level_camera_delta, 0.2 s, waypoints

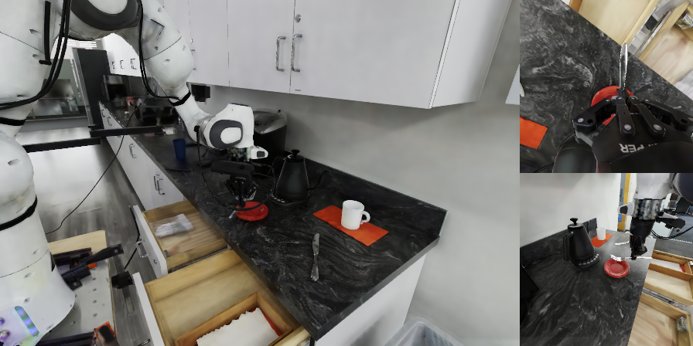R -57 438 799, 1 100 -1, -93 1 38, 7. Camera 725, 1 37 93, 100 -2 0

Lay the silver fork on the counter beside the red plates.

R494507543501519502493
